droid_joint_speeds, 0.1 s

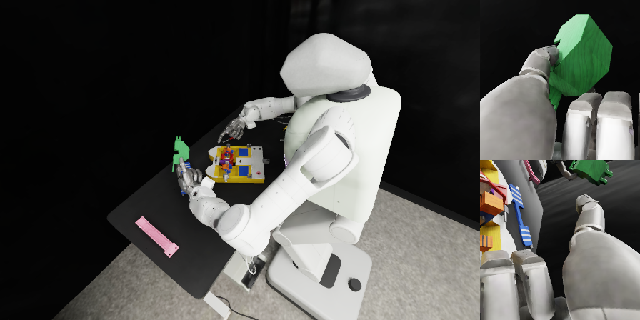R joints 60 -24 29 45 -33 34 -20, 520 -53 140, -23 97 -5, -49 -7 87, 92, tips -62 -46 199, -62 -158 197, -24 -79 96, -4 -83 91, 16 -88 80. L joints 48 -54 17 74 31 26 17, 527 262 243, 53 -52 66, 61 -31 -73, 50, tips -49 66 199, -49 127 200, -25 76 100, -5 79 94, 14 82 85. Camera -22 656 935, 36 -57 -74, -84 -54 0

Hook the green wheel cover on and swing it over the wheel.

[0.00, 0.00, 0.00, 0.00, 0.00, 0.00, 0.00, 0.00, 0.000, 0.000, 0.000, 0.000, 0.000, 0.000, 0.000, 0.000, 0.000, 0.000, 0.000, 0.000, 0.000, 0.000, 0.000, 0.05, -0.04, -0.03, 0.04, -0.09, -0.14, -0.01, 0.63, 0.000, 0.000, 0.000, 0.000, 0.000, 0.000, 0.000, 0.000, 0.000, 0.000, 0.000, 0.000, 0.000, 0.000, 0.000]
